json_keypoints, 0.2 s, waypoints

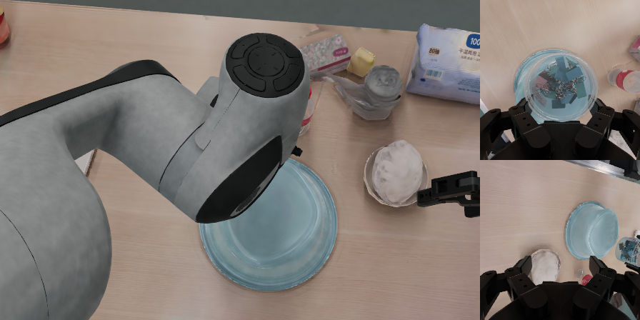R 320 -291 194, 1 47 -89, 1 89 47, 85. L 358 -28 163, 0 -1 -100, 89 -45 0, 79. Camera 142 -16 883, 31 2 -95, 6 -100 0
{"right": {"points": [319.8, -346.7, 300.1, 320.0, -337.2, 169.5, 320.9, -244.4, 218.3]}, "left": {"points": [358.2, -27.1, 283.3, 401.9, -50.2, 163.3, 313.5, -5.7, 163.3]}}

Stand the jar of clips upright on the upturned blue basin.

{"right": {"points": [319.9, -346.5, 300.1, 320.1, -337.1, 169.5, 321.0, -244.5, 218.1]}, "left": {"points": [329.7, -55.9, 287.7, 355.9, -69.7, 167.7, 304.1, -41.4, 167.6]}}
